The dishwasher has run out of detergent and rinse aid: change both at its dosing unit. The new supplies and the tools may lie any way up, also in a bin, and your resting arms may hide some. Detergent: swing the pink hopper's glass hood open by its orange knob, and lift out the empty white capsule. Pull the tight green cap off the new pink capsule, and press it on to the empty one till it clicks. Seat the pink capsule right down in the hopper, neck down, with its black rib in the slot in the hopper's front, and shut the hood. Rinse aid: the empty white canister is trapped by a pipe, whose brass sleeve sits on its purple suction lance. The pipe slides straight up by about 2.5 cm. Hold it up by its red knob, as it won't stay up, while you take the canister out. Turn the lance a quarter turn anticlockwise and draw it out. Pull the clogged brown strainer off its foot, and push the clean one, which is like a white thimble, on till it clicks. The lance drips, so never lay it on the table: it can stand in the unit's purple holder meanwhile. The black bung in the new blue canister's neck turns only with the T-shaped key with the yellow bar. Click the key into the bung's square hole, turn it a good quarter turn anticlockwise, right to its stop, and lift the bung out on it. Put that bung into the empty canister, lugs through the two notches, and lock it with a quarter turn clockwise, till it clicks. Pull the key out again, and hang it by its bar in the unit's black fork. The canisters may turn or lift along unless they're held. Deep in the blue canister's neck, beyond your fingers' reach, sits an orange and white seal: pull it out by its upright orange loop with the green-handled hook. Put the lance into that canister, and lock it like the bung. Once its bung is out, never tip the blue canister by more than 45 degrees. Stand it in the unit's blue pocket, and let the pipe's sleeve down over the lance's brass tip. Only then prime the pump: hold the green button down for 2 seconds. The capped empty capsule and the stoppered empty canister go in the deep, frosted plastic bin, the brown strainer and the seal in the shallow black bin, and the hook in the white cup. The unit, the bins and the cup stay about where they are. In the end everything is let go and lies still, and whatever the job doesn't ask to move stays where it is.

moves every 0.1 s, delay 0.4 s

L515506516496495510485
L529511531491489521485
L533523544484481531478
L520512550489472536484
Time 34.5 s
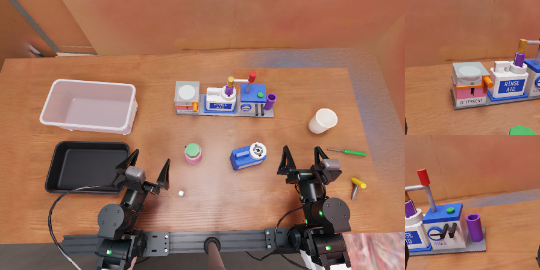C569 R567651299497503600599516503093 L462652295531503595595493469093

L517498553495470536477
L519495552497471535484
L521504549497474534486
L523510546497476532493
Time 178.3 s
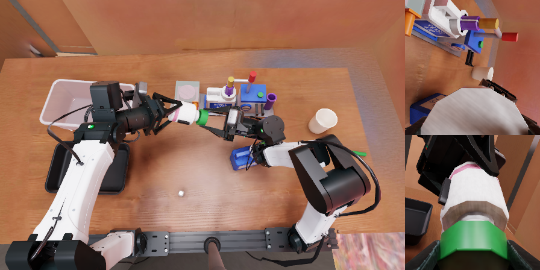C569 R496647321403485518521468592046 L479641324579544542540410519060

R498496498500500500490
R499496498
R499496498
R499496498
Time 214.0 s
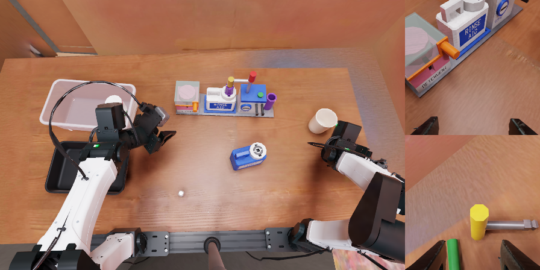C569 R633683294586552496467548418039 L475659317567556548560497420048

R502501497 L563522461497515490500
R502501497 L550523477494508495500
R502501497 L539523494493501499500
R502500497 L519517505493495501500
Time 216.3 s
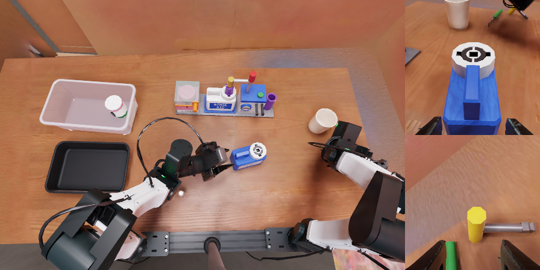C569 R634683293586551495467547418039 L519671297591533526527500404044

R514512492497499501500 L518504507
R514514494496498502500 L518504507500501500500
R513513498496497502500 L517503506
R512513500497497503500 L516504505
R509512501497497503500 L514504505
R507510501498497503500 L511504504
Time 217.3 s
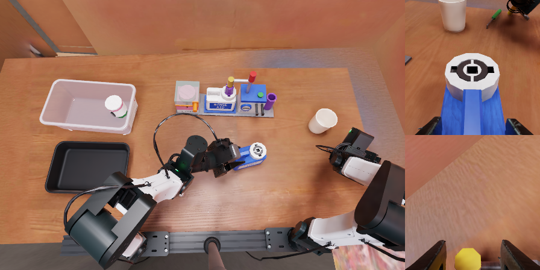C569 R643687290587549492466548419039 L529674300591534523525499403044

R500500507
R500500506
R499501506
R499501506
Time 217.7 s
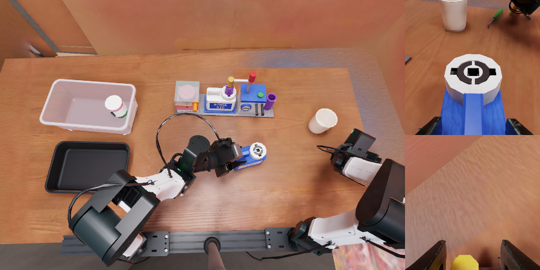C569 R644688289587549492466547418039 L530674300591534524526499403044

R499501506
R499501506
R499501506
R500500505
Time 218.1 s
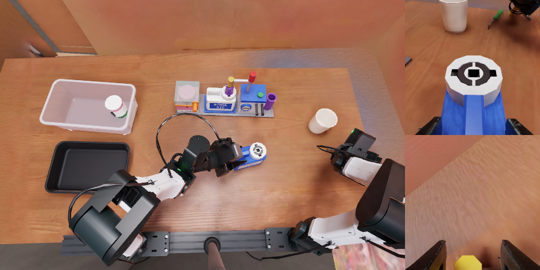C569 R644688290587549493467547418039 L530674301591534524526500403044

R500499504
R500499504
R500498503
R500498503
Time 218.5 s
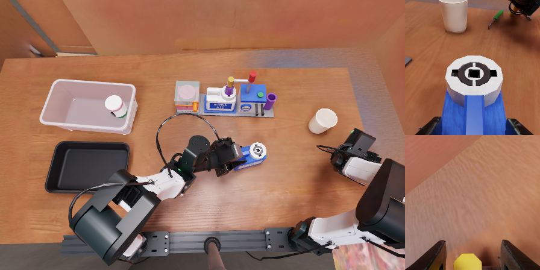C569 R644688290586550493467546418039 L530674301591533524526500403044

R500498503
R500498503
R501498503
R501498503
R501498503
R501498503
R501498503
R501498502
R501498502
R501498502
R501498502
R501498502
R501498502
R500498502501500499461 L499500499500501500460
R500499501501500499461 L499500499500501500460
R500499500500500500486 L500500499500501500479
R499500499500501500486 L500500499500501500486
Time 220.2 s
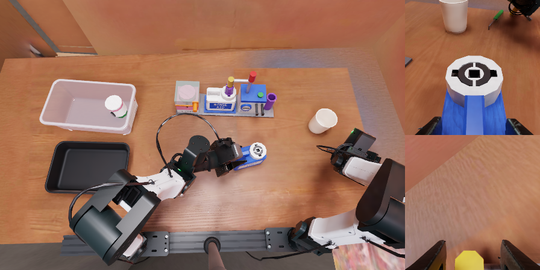C569 R644689291586551494467547418039 L530674301591533524526500403044

R499500499500500500486 L500500499500501500486
L500500499500501500486
hold
hold
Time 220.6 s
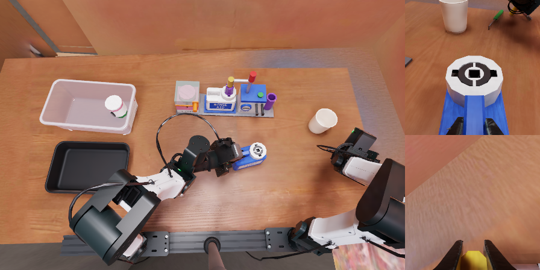C569 R644688291586550495468548418015 L530674301591533524526500403014

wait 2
R501484500501501499490 L499484499501501499490
R502467502503501499490 L498469500
R496463501506501506490 L501463506501510499490
R491465501511501512490 L505460515503518497490
R482481497517502522490 L510452525506530494490
R476494494521504530490 L516445529509541491490
R472501495526506535490 L519452529512548487490
R470502498529507537490 L520462527515551482490
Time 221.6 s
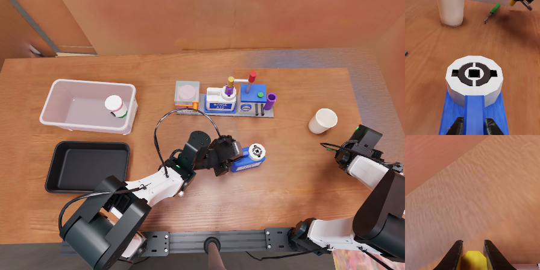C569 R642682290583555493465542416015 L529672301590540519523494403014

R468502500531509537490 L517476518519541477490
R466502502531510537490 L515486515523529473490
R463505501531511538490 L510490507519517476490
R460507499532513538490 L506496502513509482490
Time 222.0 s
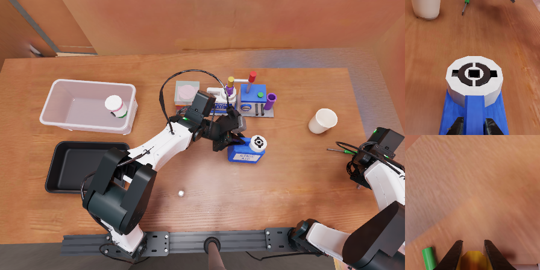C569 R634681283561579497448537423015 L531669311586547482493477403014

R460505499533513536490 L503497499507505487490
R458505499533513535490 L501499497502503490490
R457506500532513534490 L500501496499502492490
R459505501532513533490 L500504496498502494490
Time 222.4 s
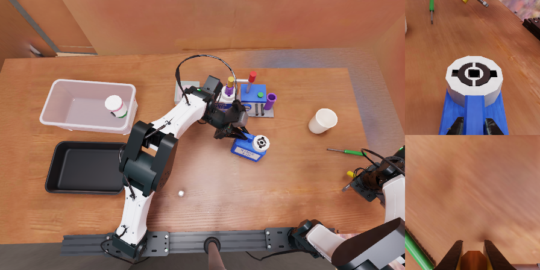C569 R625684278527595514425530442015 L534672315584539463464490407014

R469510505526509523490 L499503497498501495490
R479516508519504515490 L499502497498501496490
R485520509512501509490 L502500496499501498490
R488521506507500506490 L505498496500502499490
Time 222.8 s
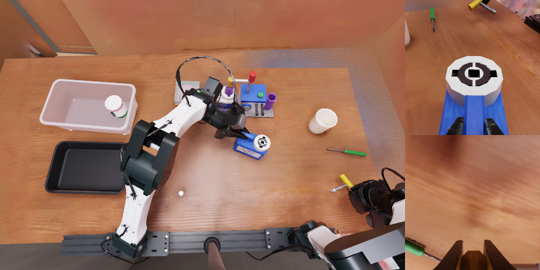C569 R616687274501592539408516464015 L535673316585536463461498408014

R489518503505500505490 L505498497
R489516502504500505490 L503498499
R490514501503500505490 L503498499
R490512501503501505490 L503498499
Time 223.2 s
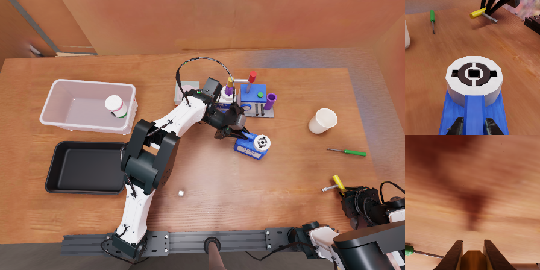C569 R612693275492584553404509472015 L535673316586535463460499408014

R491508501503501504490 L503498499
R490506500502501504490 L503498499
R490505498501501505490 L503498499
R491505498501501505490 L503498499
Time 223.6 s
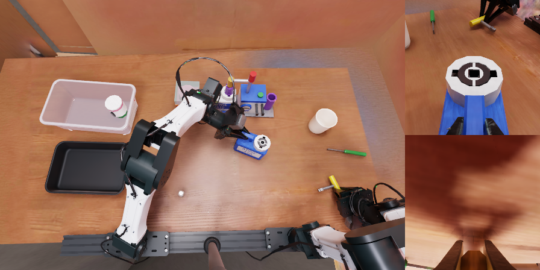C569 R612698275491583554405509471015 L535673316586535463460499408014

R491505498501501505490 L503498500
R491505498501501504490 L502498500
R491505498500500504490 L502498499
R491505498500500504490 L501498499
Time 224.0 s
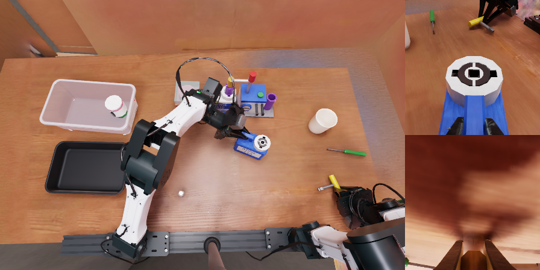C569 R612698276492582556405510472015 L535673316586535462460499408014

R491505498500500504490 L501498499
R491505498500501504490 L501498499
R491505498500501504490 L501498499
R491505498500500504490 L501498499
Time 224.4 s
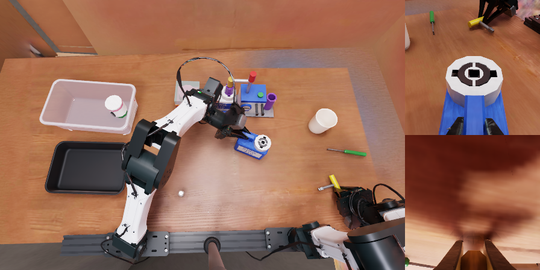C569 R612698276492582557404509472015 L535674316586535462460500408014

R491505498500500504490 L501498499
R491505498500501504490 L501498499
R491505498500501504490 L501498499
R491505498500500504490 L501498499
R491505498500500504490 L501498499
R492505497500501503490 L501498499
R492505497499501503490 L501498499
R491505497499500503490 L501498499
R492505497499500503490 L501498500
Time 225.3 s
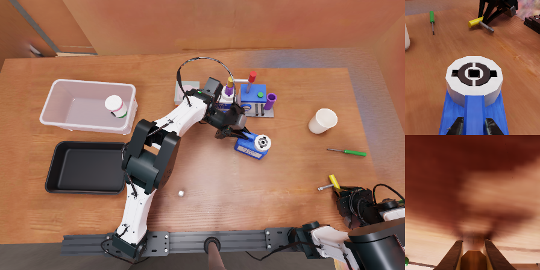C569 R612698276491582557404509472015 L535674316586535462460500408014

R492505497499500503490 L500498500
R492505497499500503490 L500498500
R492505497499500503490 L500498500
R492505497499501503490 L500498500
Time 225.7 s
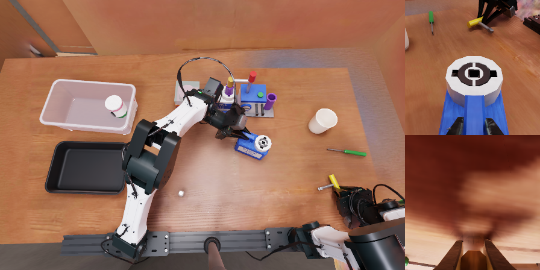C569 R612698276491581557404509472015 L535674315586535462460500409014

R492505497499501503490 L499498500
R493504497499500503490 L499498500
R493504497 L499498501
R494504498 L500498501
R494504498499501502521 L500498501
R494504497499501502521 L500498501
R493504497498501503516 L499498501
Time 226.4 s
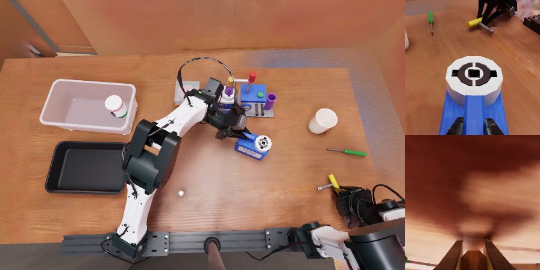C569 R611698276490581558404509472015 L536674315586535462459500409014

R494505496497500503500 L499498501
R494505496498500502500 L500498501
R495505496 L500498501
R495505496498500502500 L500498501
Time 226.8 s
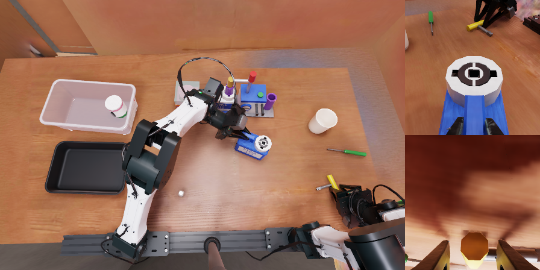C569 R611698277490580559404509472034 L536674315586535462459500409014

R494505496497500502500 L499498501
R494505496497500502500 L499498501
R495505496497501502500 L500498501
R503487489498500500500 L500498501
R510469481499500497500 L500498501
R518465483498491492508 L499498501
R526465492499482486508 L499498501
R519476502498469487515 L500498501
R513484508497460488512 L500498501
